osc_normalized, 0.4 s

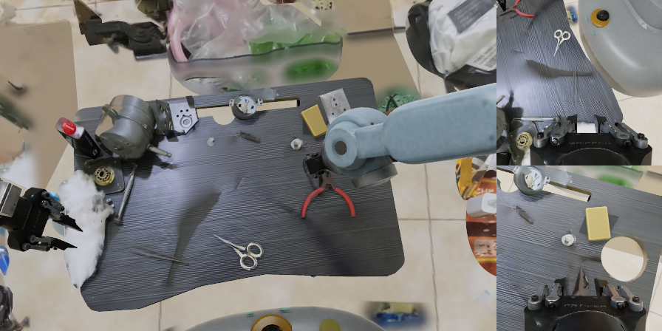R 416 -138 43, 18 4 -98, 23 -97 0, 42. L 314 286 161, -16 -40 -90, -93 37 0, 25. Camera 117 35 1126, 28 -3 -96, -12 -99 0

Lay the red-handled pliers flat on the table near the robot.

[-0.076, -0.025, -0.038, -0.004, 0.003, -0.023, 0.21, 0.000, 0.000, 0.000, 0.000, 0.000, 0.000, 0.49]
